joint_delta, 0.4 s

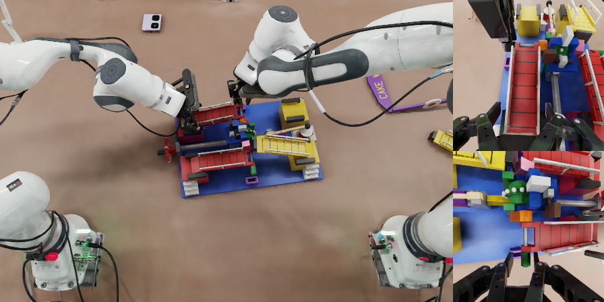R joints 13 30 34 -109 -4 141 -142, 427 -24 123, -11 24 -97, -15 96 25, 37. L joints 43 66 -78 -138 91 147 -16, 368 110 113, 8 -52 -85, -99 -16 0, 76. Camera -94 15 1027, 35 1 -94, 1 -100 -1

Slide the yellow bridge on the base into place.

R503506497508497505500501 L496501503502510501496499
